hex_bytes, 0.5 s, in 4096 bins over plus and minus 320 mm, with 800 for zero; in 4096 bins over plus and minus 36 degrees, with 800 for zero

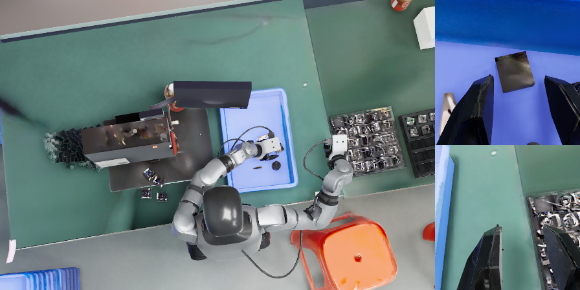R 402 1864 374, -5 65 76, 100 0 6, 35. L 216 1991 365, 71 68 16, 23 0 -97, 43. Camera 2013, 0 98 19, 100 0 0

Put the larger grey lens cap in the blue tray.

8008008008008008008C18B37FB7027E87857F3758
